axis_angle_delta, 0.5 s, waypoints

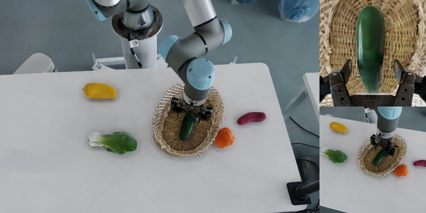R 398 415 51, 0 -1 -100, 13 -99 1, 72. Camera 838 490 981, -42 -18 -89, -42 91 1

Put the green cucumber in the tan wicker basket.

position: 0.1 0.1 7.3; rotation: 0.55 -0.83 -0.04 0.2; gripper: 7.2
